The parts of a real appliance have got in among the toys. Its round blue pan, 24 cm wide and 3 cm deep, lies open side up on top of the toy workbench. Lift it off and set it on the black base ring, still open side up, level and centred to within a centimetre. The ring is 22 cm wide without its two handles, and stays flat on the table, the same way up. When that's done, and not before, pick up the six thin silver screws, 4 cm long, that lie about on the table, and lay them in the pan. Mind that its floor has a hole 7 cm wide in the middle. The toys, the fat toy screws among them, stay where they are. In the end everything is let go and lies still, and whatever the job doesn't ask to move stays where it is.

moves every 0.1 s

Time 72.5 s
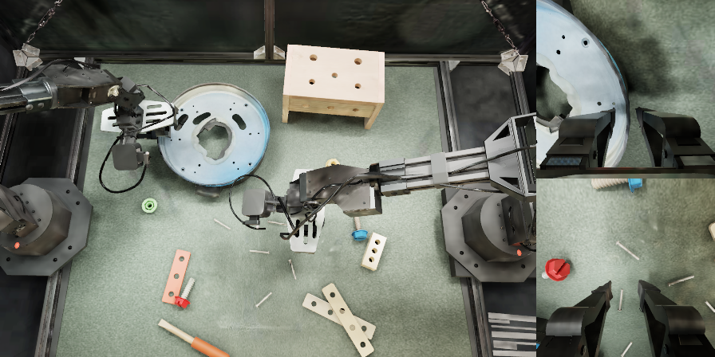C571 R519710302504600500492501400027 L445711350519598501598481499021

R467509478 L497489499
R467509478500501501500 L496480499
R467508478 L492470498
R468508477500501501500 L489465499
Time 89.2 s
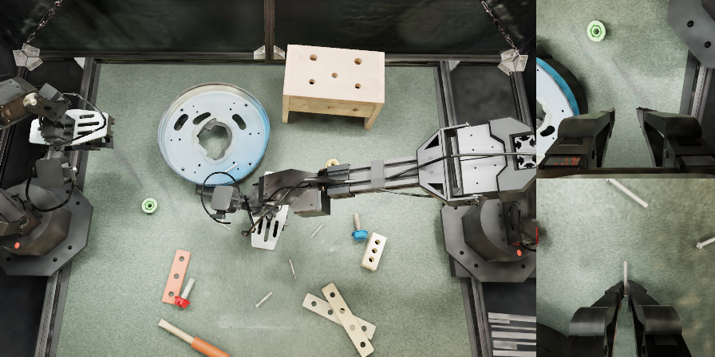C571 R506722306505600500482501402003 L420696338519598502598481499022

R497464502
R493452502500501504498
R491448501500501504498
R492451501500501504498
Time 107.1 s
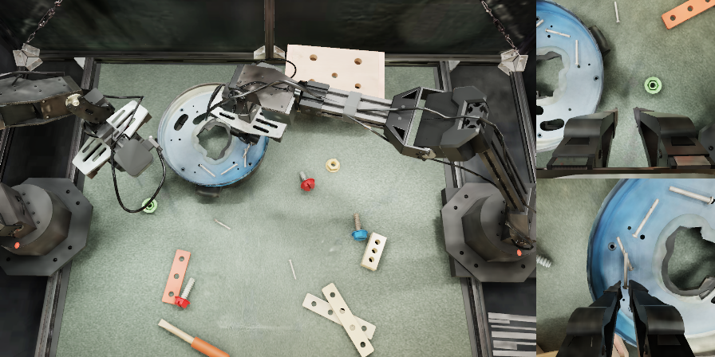C571 R493708346503600499408503540005 L438694328523596486565495576015

R498507506 L458510488495498504500
R499503505 L463510488495498504500
R500502505 L469510489495497504500
R502501505500500501514 L480509491495498503500
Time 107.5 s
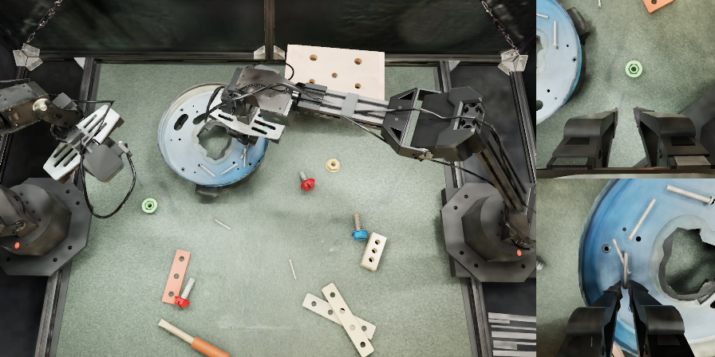C571 R492710347502600499408502540006 L427694326523596487565495576015

R502501505 L489510493495498503500
R503500504500500500508 L495510494495498503500
R504498504 L497509495495498503500
R504488503 L497509495495498503500
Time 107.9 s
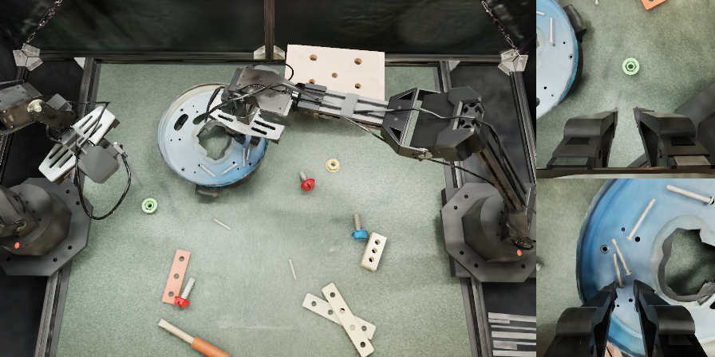C571 R492710347502600499408502539016 L426694325523596487565495576015

R504478502 L497509495495498503500
R505468493500497501500 L498507496496498503500
R504460486501494503500 L499505498497499502500
R507465476501492503500 L499503499
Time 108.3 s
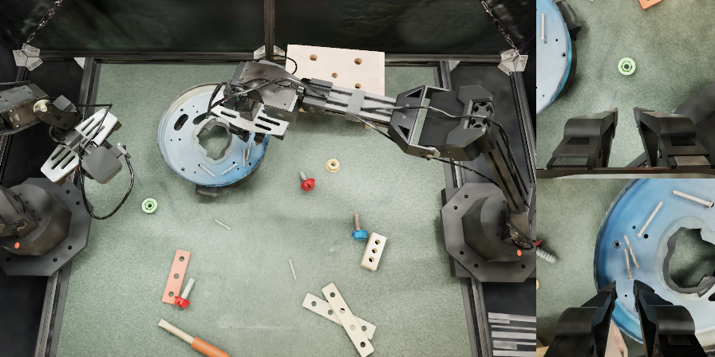C571 R495704345503600499407503537016 L425696324521596484564499577015

R509476464501490502500
R511485459501489502500
R512489459500488502500
R513491460500489502500
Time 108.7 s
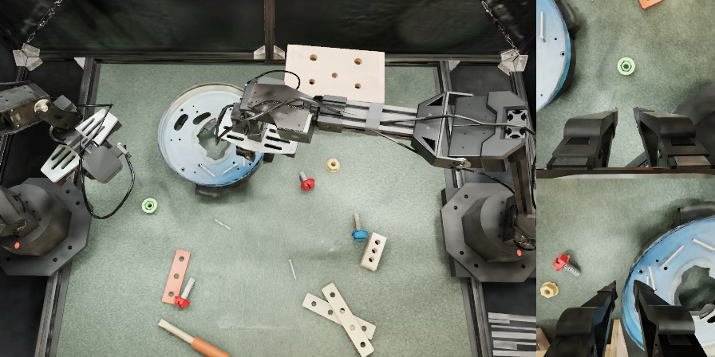C571 R499701332503600499403503525016 L425697324521596483563500578015

R513492461500489502500
R512493461501489501504
R512493460501489501500
R513495460500489501500
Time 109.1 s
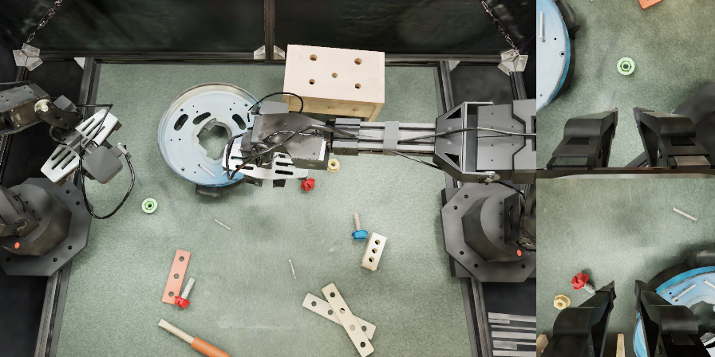C571 R503701319503600499401503513020 L425697324520596483563500577015

R514498460500489502500
R513503463500489502500
R513508463500488501500
R513512464500489501500
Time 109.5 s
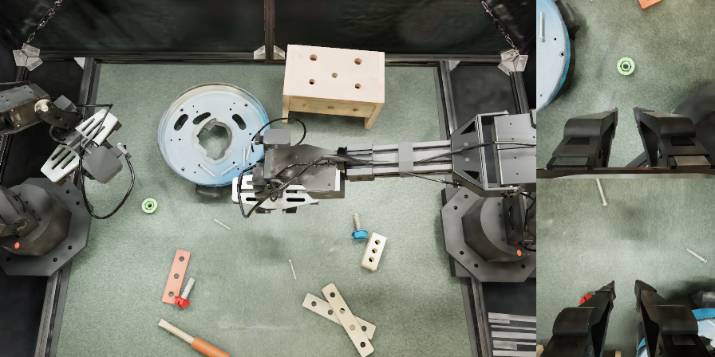C571 R507704307503600500400503500020 L425697324520596483563500577015

R512514466500489501500
R512516467500489501500
R512516469500489501500
R508509478500493501500
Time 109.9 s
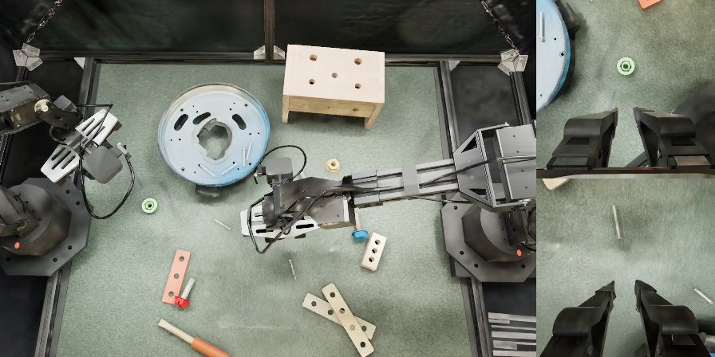C571 R511710296502600500401502489020 L425697324520596483563500577015

R507508481500494501505
R507507483500494501505
R507507483500494501500
R506506484500494500500
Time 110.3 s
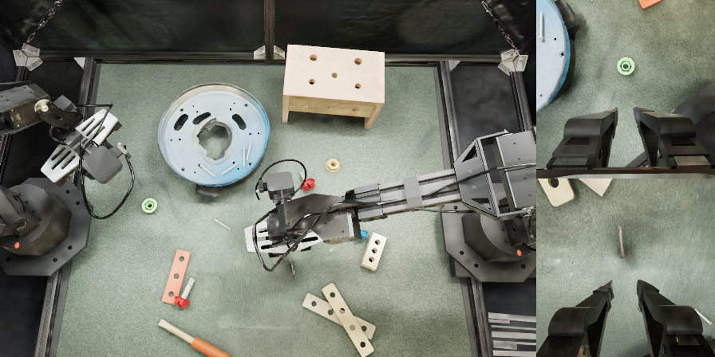C571 R512713291502600500402502483024 L425697324520596483563500577015

R505504489500496500500
R505504491500496500500
R505505492500496500500
R505505491501495500500
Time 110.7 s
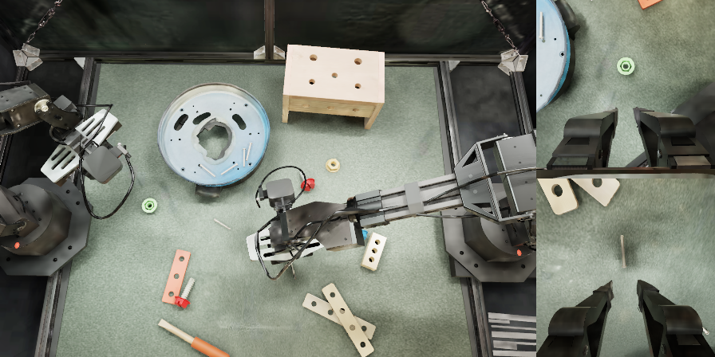C571 R513714288501600500402501479024 L425697324520596483563500577015

R505505491501495500500
R505505492500495500500
R505505493500496499500
R504504495
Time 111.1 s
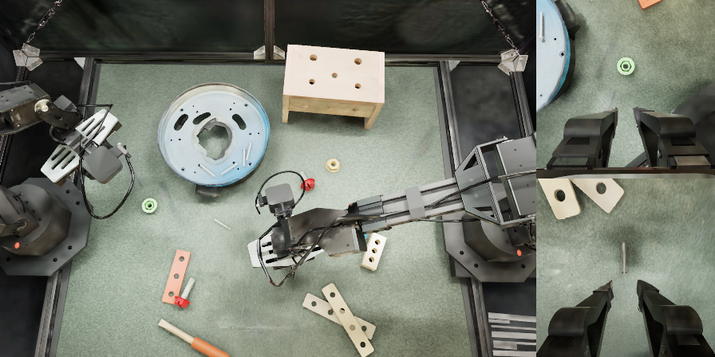C571 R513715286501600500403501475024 L425697324520596483563500577015

R504503496
R503502498
R503502498
R503502498
R503502498
R502501498
R502501499
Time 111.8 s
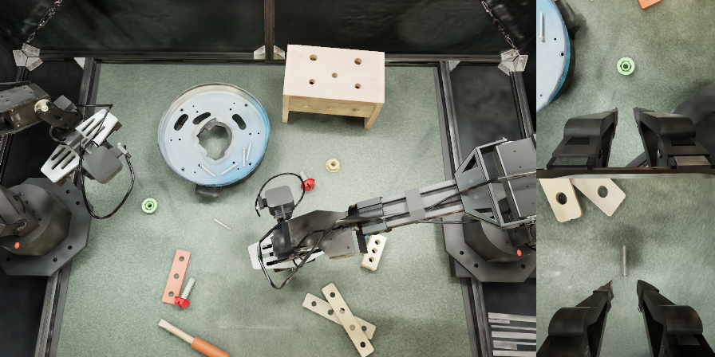C571 R514716286501600500403501474024 L425697324520596483563500577015

R502501499
hold
hold
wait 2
R502507500
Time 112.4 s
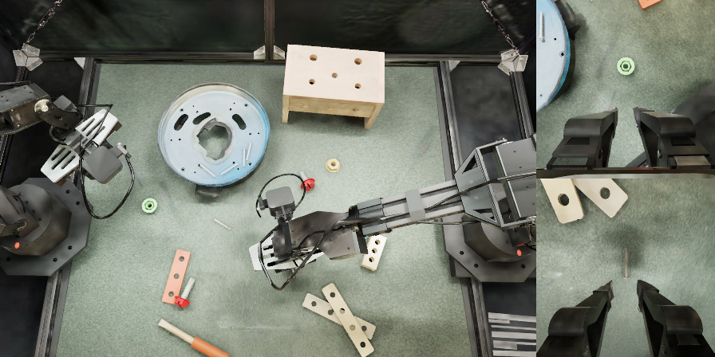C571 R514716286502600500403502474024 L425697324520596483563500577015

R504515500
R503517500
R501515500
R500511500
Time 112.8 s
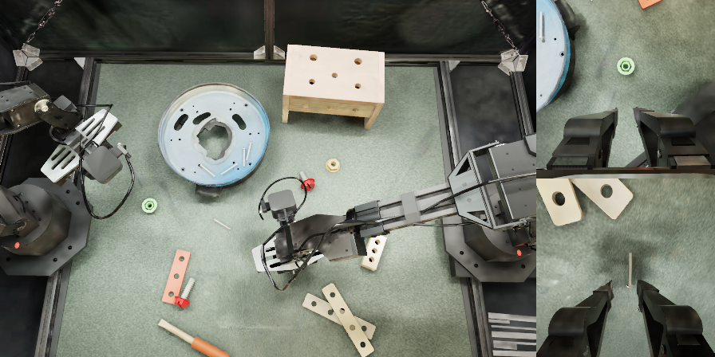C571 R515721285502600500404502474024 L425697324520596483563500577015

R499508500
R500505500500500501485
R500503500500500501485
R501502501500501500491
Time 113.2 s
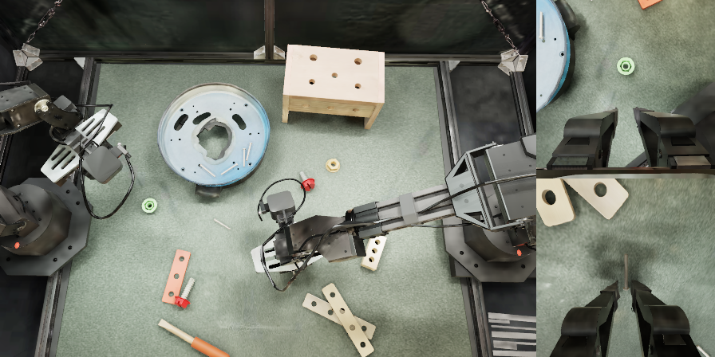C571 R514722285500600500404500473010 L425697324520596483563500577015

R503502501
R503502501
R503502501
R503502501
R503502501500500499490
R503502501500500499490
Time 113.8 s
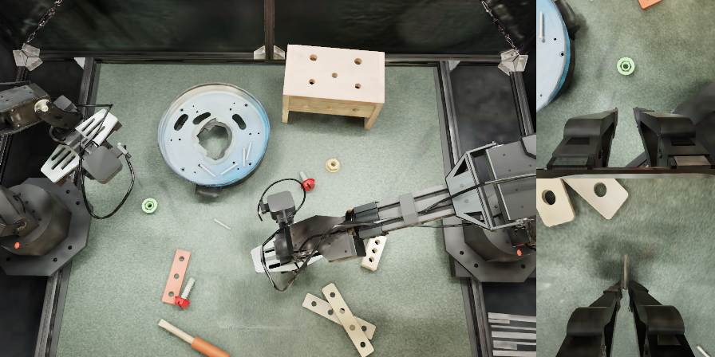C571 R514722285500600500404500473005 L425697324520596483563500577015

R503502501500501499495
R503502502501501499495
R502502501501500499495
R503495501
R503488501
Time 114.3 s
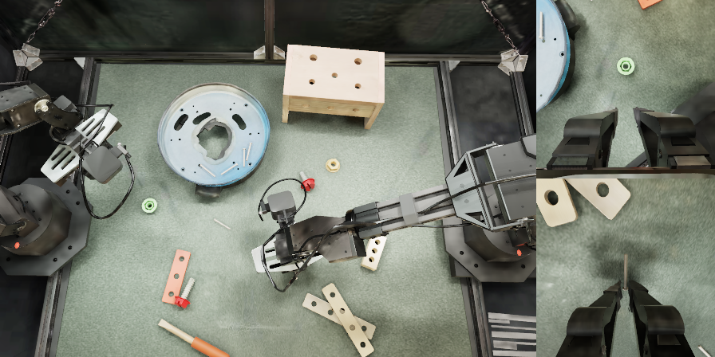C571 R515722285502600500404502474005 L425697324520596483563500577015

R501476501
R498464500
R494456499
R492452498499500503495
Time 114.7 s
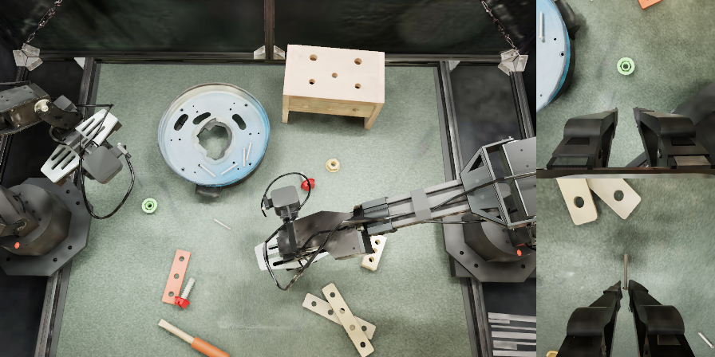C571 R517714286505600501404505474005 L425697324520596483563500577015

R492453498499500504495
R492456498499500504495
R492468498499500504495
R492480498499500503495
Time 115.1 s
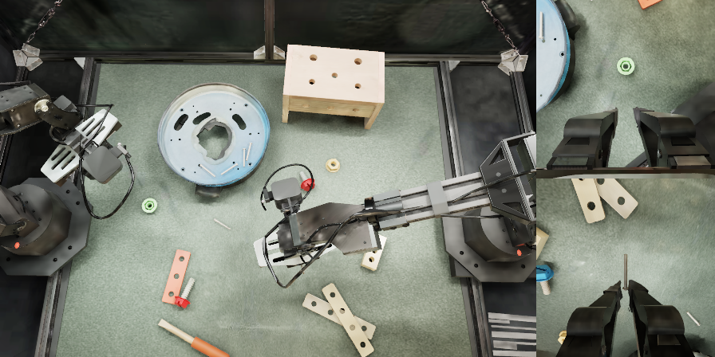C571 R517704286504600501403505474005 L425697324520596483563500577015

R492487498499500503495
R492489498499500503495
R492490499499500504495
R493491499500500504495
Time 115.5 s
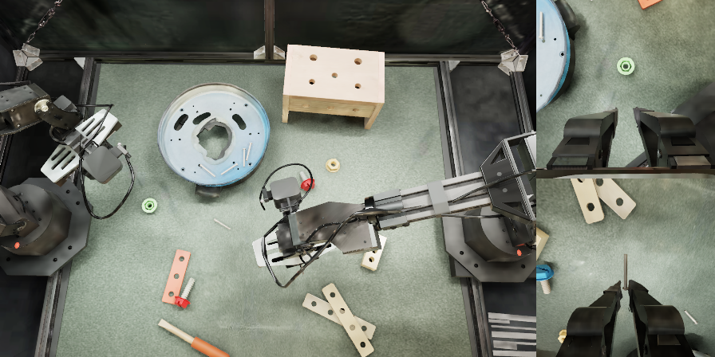C571 R517702286504600500403504474005 L425697324520596483563500577015

R494492499500500503495
R496494499
R498497500
R499498500
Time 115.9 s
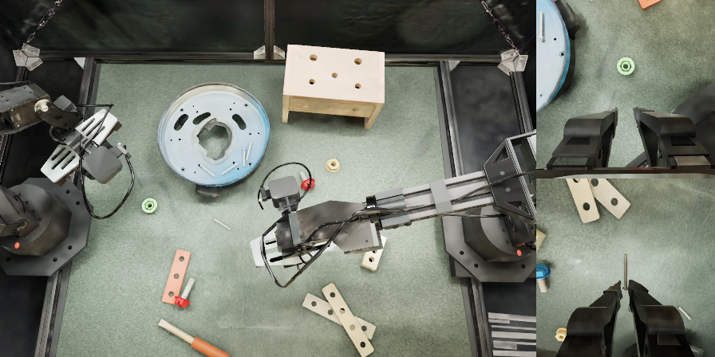C571 R515701285502600500403502474005 L425697324520596483563500577015

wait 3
R498500509500503500495
R495499517500507500495
R491500529500510500495
R489501539500512499495
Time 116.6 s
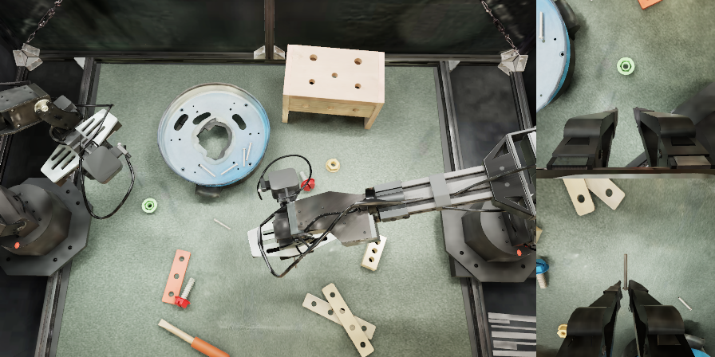C571 R513699290500600500402500480005 L425697324520596483563500577015

R488503542500512499495
R489505542500512498495
R489505541500512498495
R490505541500512498495
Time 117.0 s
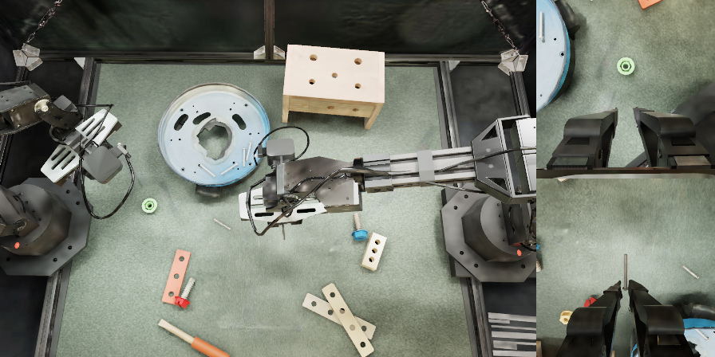C571 R509699303500600500400500493005 L425697324520596483563500577015

R489505541500511499495
R490506541500512499495
R490505541499512499495
R490505541499511498495
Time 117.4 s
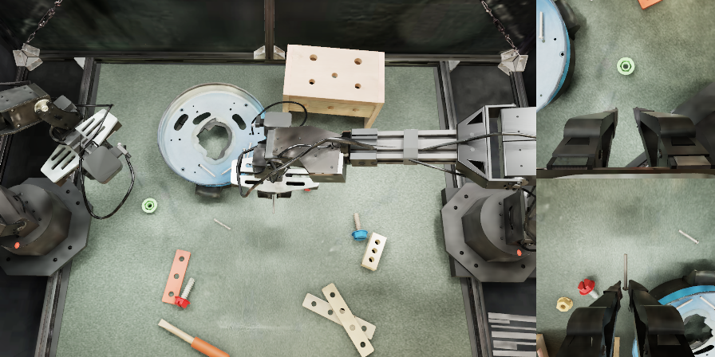C571 R505698316500600500400500505005 L425697324520596483563500577015

R490505542499511498495
R490505541500512498495
R490505540500512499495
R490504541500511499495
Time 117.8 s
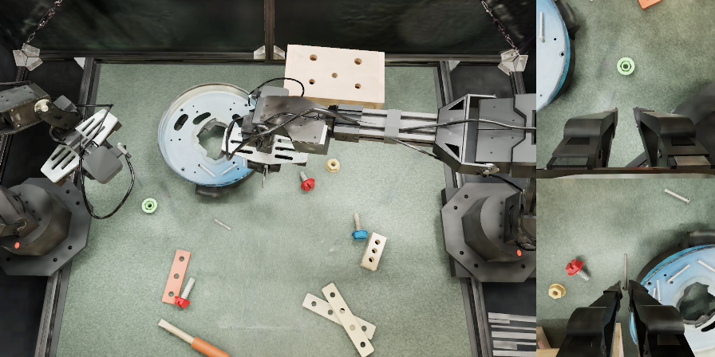C571 R501698329500600500402500518005 L425697324520596483563500577015

R490504542499511499495
R490505541499512499495
R491506541499512499495
R491507541500512499495
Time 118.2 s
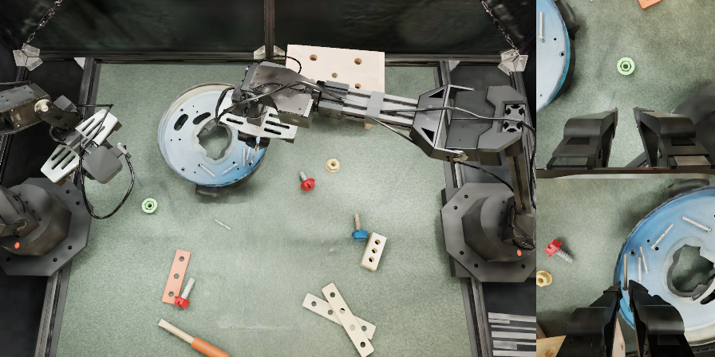C571 R497698342500600500405500530005 L425697324520596483563500577015

R492515535500511499495
R494523530499511499495
R497526520499508499495
R499525513499506499495
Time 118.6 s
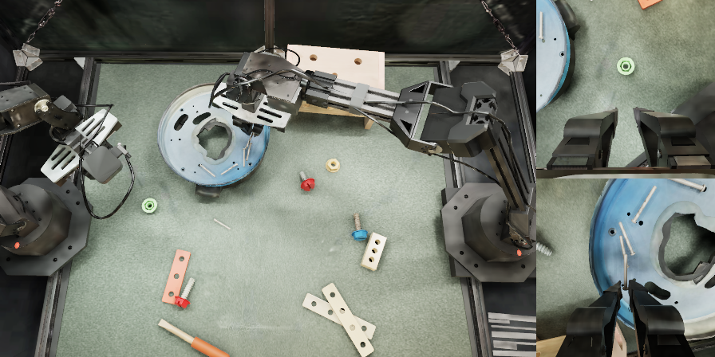C571 R495704350501600499408501540005 L425697324520596483563500577015

R501519508500503499495
R501516505
R503513504
R504512503
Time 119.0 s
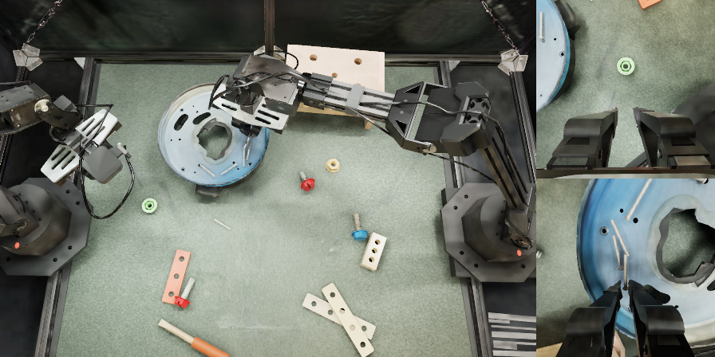C571 R493707351500600500409500541005 L425697324520596483563500577015

R505510503499502499514
R505510503
R506509503499502498508
R506507502
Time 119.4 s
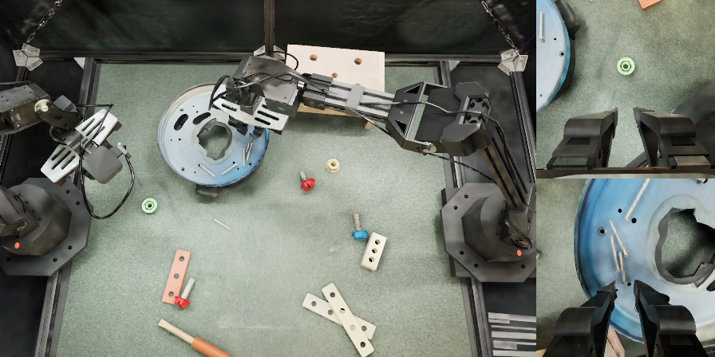C571 R493708351499600500409500541017 L425697324520596483563500577015

R506498501
R505488500
R501479494501494499500
R495472490503487501500
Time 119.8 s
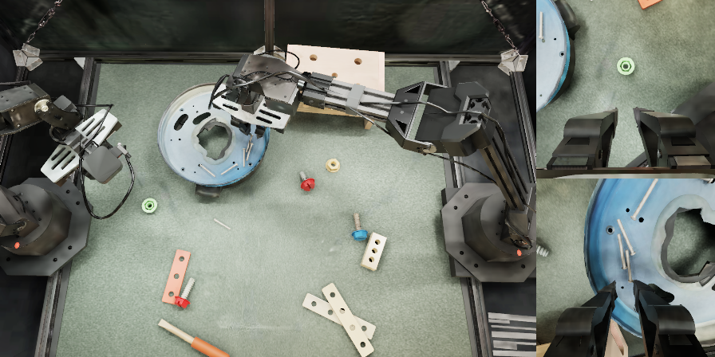C571 R495706350503600499408503539017 L425697324520596483563500577015

R490474481504482503500
R485477473505479504500
R484484470505478504500
R486489470505478503500
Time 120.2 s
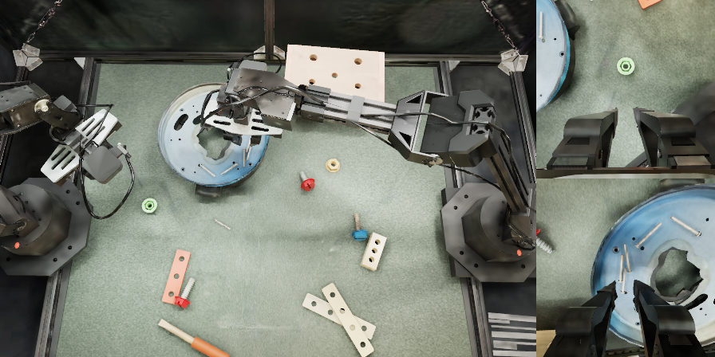C571 R490701342500600504401499515017 L425697324520596483563500577015

R487492470505478503500
R488494471505478502500
R488494470505478502504
R489495470505478502500
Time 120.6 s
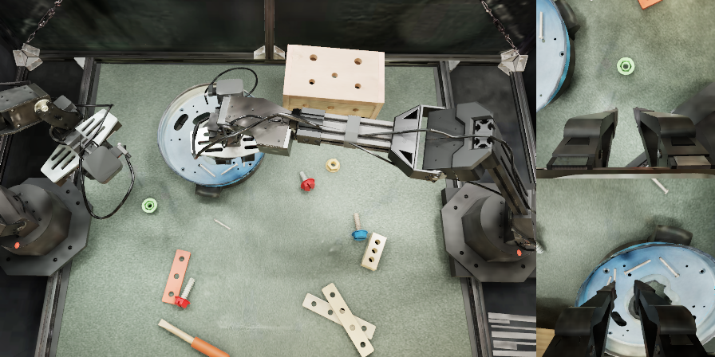C571 R486700332497600509401498488019 L425697324520596483563500577015

R489496470504479502500
R488494470504479503500
R489498470505479503500
R489501471505478502500
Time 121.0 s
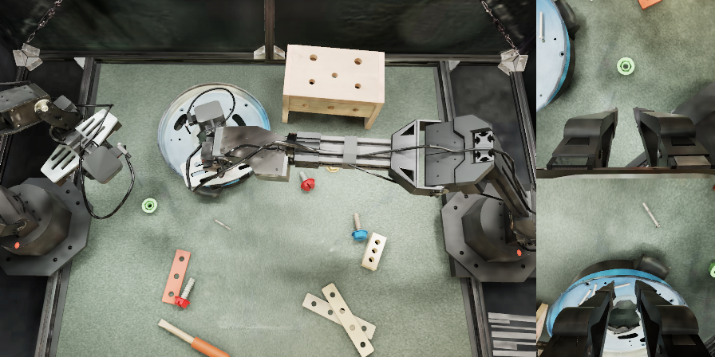C571 R481701322492599512407497462020 L425697324520596483563500577015

R489505472505478502500
R490511474504478502500
R492520478504478502500
R493524481504479501500
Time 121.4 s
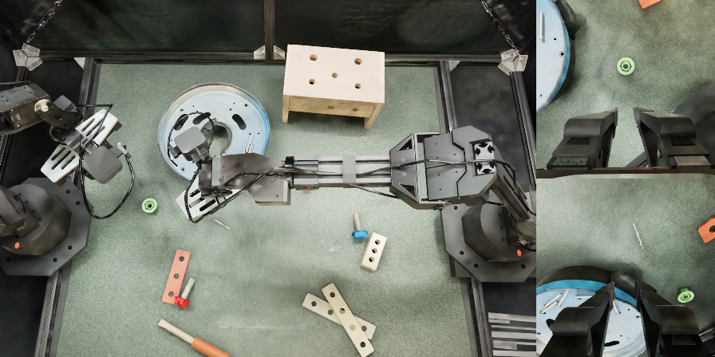C571 R477704314485598514421496439020 L425697324520596483563500577015

R496520488503487500500
R498520491503488500505
R499520491503488500505
R499520491503488500500
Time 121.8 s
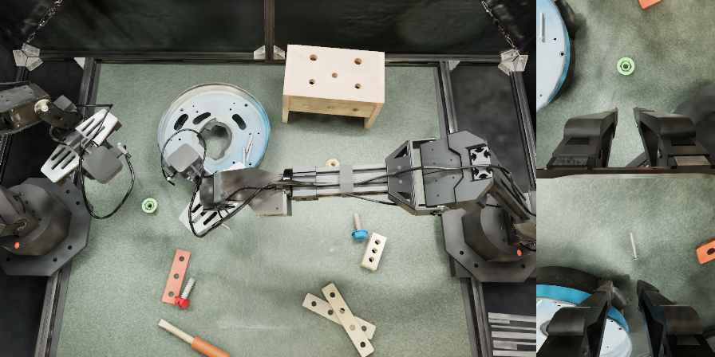C571 R476709311482597515431498427024 L425697324520596483563500577015

R499517492502490500500
R499514493502491500500
R500513494502492499500
R501513494502491499500
